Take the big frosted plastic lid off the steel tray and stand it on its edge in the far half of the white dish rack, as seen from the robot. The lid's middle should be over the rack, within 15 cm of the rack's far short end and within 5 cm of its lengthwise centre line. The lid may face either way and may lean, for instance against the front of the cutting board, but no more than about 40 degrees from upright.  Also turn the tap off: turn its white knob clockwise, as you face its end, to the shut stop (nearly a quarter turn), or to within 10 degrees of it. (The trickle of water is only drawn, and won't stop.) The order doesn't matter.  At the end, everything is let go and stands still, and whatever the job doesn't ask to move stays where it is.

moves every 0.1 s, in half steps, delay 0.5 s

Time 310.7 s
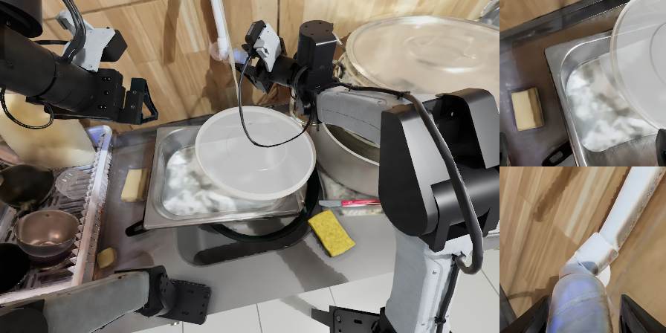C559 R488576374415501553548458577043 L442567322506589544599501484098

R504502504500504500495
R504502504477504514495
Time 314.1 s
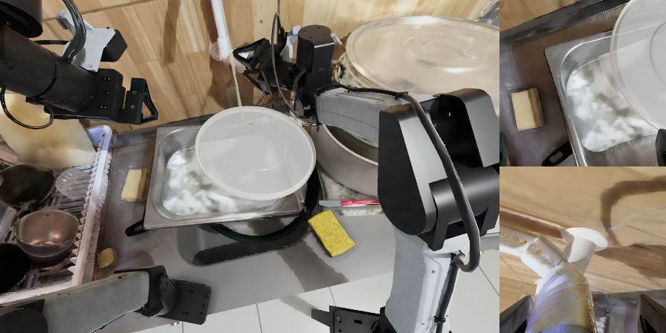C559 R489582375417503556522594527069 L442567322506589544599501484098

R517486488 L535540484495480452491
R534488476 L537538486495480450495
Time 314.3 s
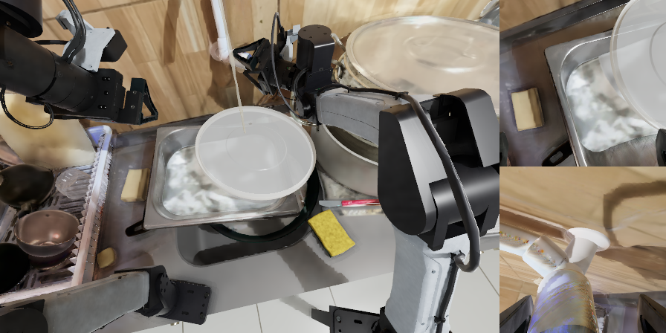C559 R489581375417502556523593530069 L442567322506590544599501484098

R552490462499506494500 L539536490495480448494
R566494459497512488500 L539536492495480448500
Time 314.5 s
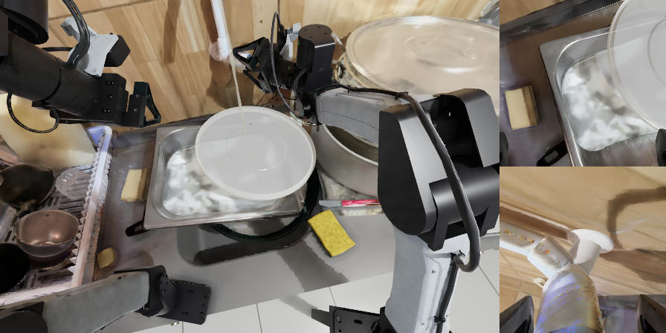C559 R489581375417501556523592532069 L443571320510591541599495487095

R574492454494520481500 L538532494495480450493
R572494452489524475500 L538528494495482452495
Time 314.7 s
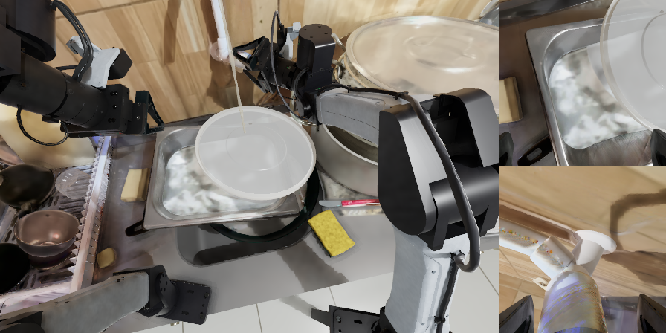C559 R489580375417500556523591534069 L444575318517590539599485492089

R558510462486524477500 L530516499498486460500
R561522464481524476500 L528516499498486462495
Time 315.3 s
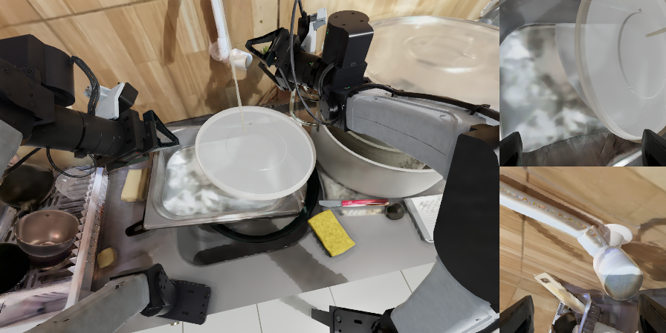C559 R500567362422503562533587538069 L451586315539584537589455509079

R580538456475524474500 L524520500498488462500
R580542456475524474500 L524520502496488462495
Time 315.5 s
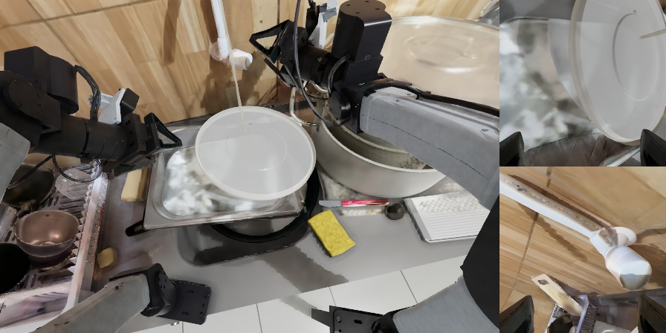C559 R504565359425507566539585535069 L452588315544581537585448512075

R580546454473524475500 L524518504496488462500
R578548454473522477500 L525516506498488462500
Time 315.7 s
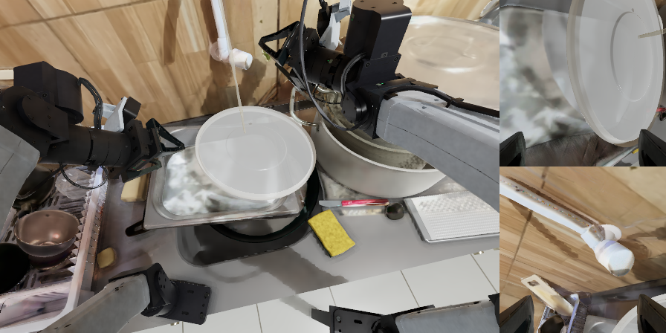C559 R509563354429512570546583532069 L453591314549578537580442516073

R577544450473522477500 L523516508498488462500
R575544450474522479500 L523512510498490464500
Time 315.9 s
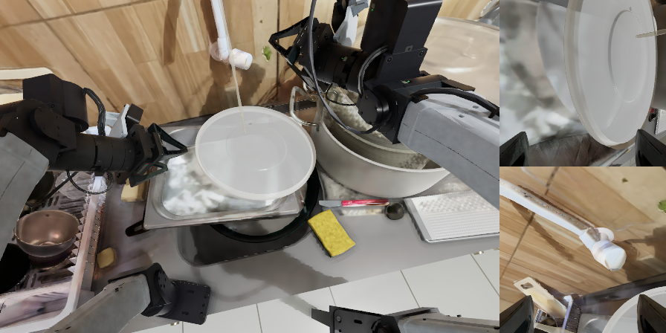C559 R515560350434515574552581529069 L455594313554575538575436520071

R571544450472520479500 L521506512499492468500
R553548464474516485500 L517500510499494474500
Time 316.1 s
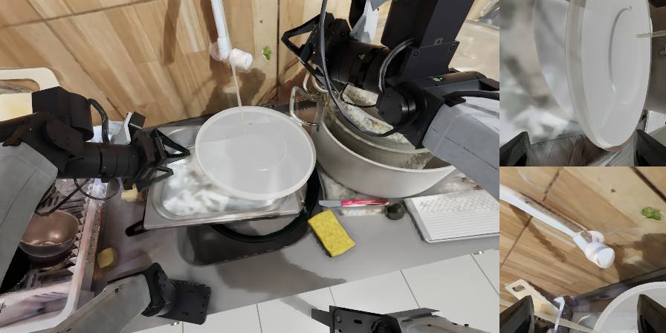C559 R520558346439519577557578526069 L456596313559572538569431523067

R545546471474514487500 L511496507500496480500
R540540476479512488500 L508496503501498486500
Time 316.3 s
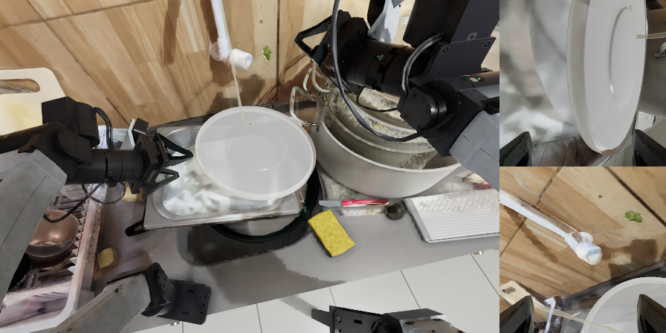C559 R526556342444523580562575522069 L457599313563568539563427527067

R540532478481512490500 L506496501499500488500
R538522480483512492500 L506498497497500490500
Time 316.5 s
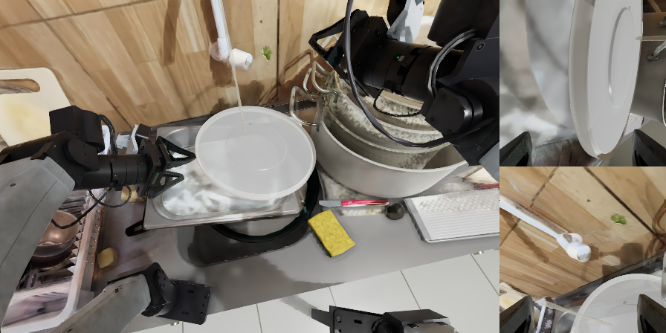C559 R531555338449527582567572518069 L459601314566564540557423528067

R532518483485510493500 L506498497497500490500
R527516487487510495500 L506498497497500492500
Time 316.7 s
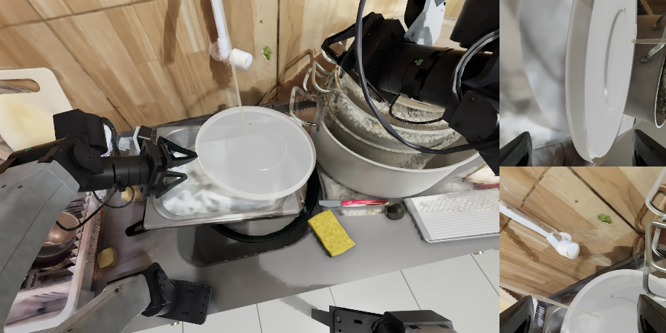C559 R534556335453531583570570514069 L459601315568561541554421529067

R525516487487508495500 L506500497497500492500
R525516489487508495500 L504500498
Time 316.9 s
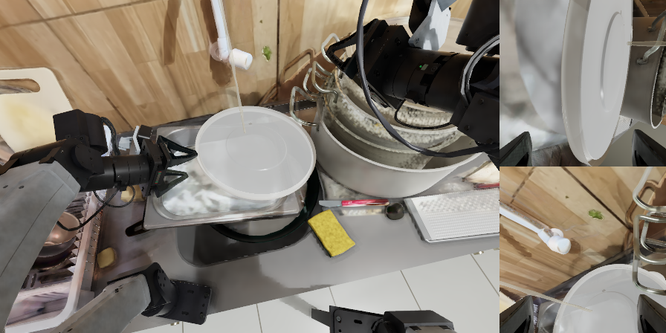C559 R536557333455534583572569511069 L459601315568560542553420528067

R525516489487508495500
R523516492488508497500
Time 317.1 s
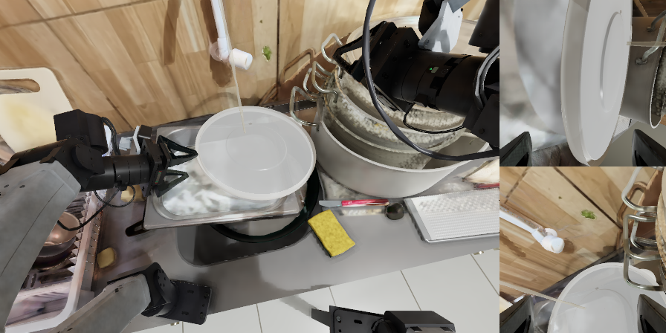C559 R538557331457536583573567509069 L459601315569560542552420529067

R517516494490508499500
R514516499490506499500
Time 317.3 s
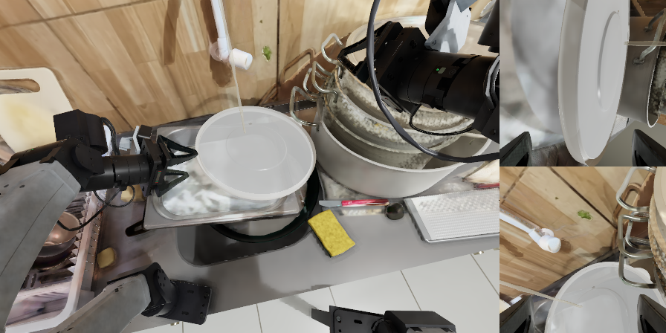C559 R539557330459537583574566508069 L460600315570559541551419529067

R512516501490506499500
R510518503488504501500
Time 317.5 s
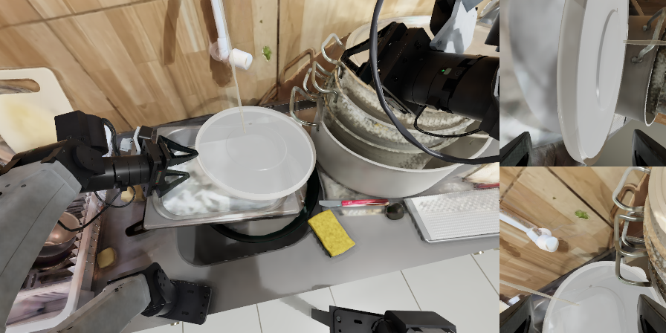C559 R541557329460538584575565507069 L460600315571558541550418529067

R510518503490504501500
R510516503490504501500
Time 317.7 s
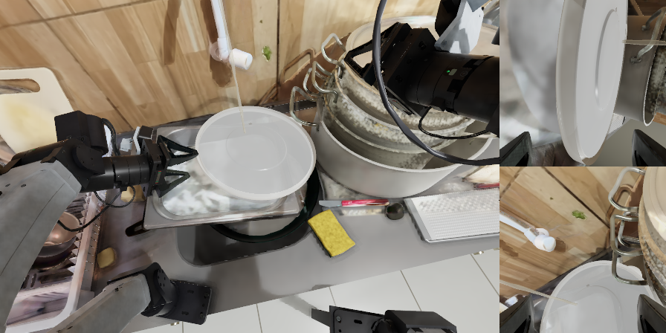C559 R541556328461538584576565506069 L460600315571558541550418529067

R508518503490504501500
R504516504492504501500
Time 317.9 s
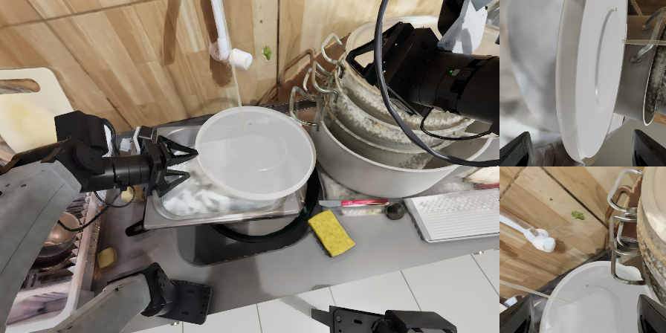C559 R541556328461538584576565506069 L460600315571558541550418529067

R503512506494502501500
R502508504
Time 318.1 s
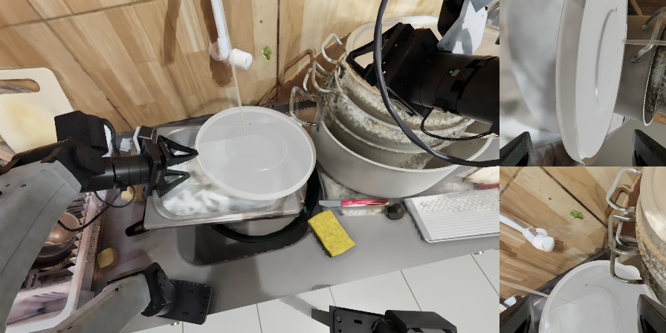C559 R542556328462539584576565505069 L460600315571558541550418529067

R500504502
hold
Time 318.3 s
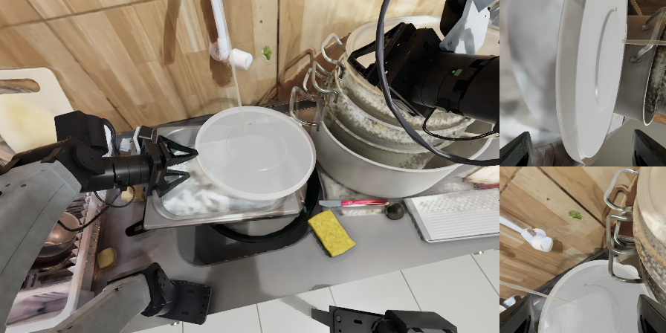C559 R542557328462540584576565504069 L460600315571558541550418529067

hold
hold
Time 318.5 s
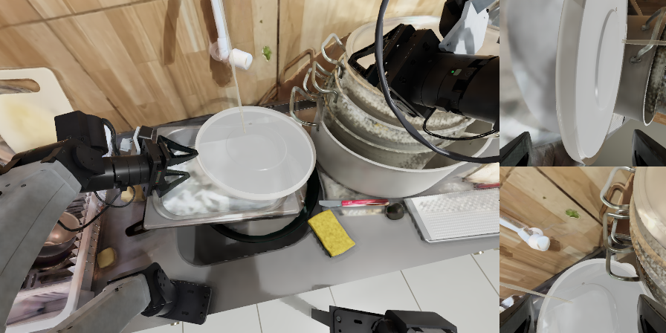C559 R543558328463541583576564502069 L460600315571558541550418529067

L506510503504500496500
L515516509507500491500
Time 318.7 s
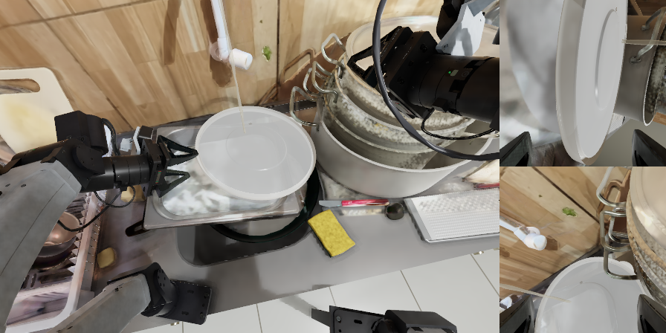C559 R543559328463543583576564501069 L460600315571558541550418529067

L522520514509500489500
L524512522513500489500
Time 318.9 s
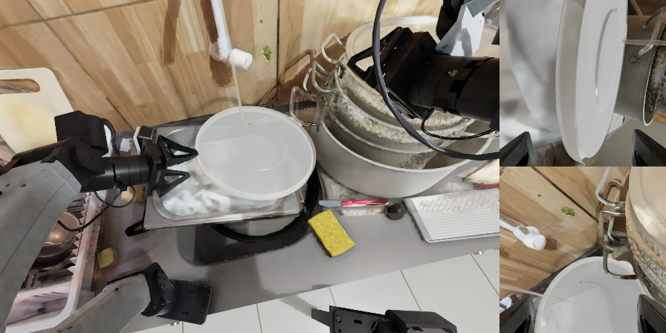C559 R543559328463543583576564501069 L460600315571558541550418529067

L527502527517502490500
L527500531517500492500
L527500531517500492500
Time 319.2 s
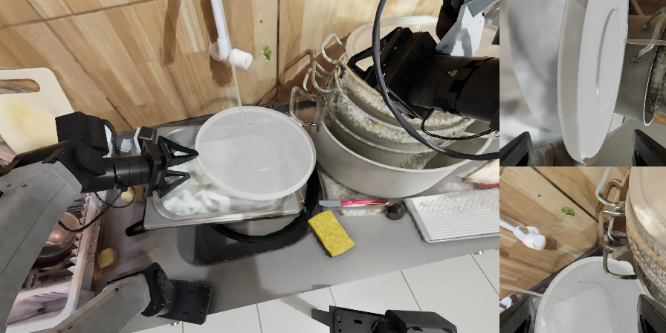C559 R543559328463543583576564501069 L460603315571557541548418531067

L528500533517500492500
L528500533515500492500
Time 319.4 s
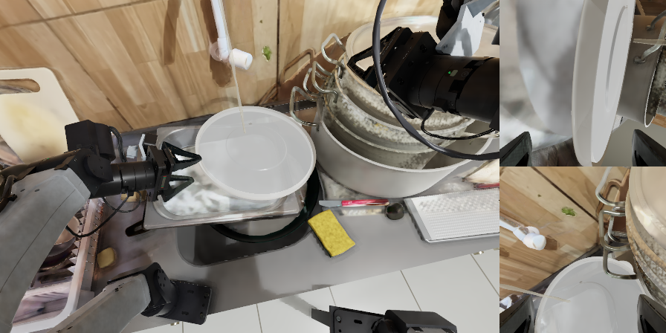C559 R543559328463543583576565501069 L462605315573555541546417532067

L528500535515500492500
L528502535515498492500
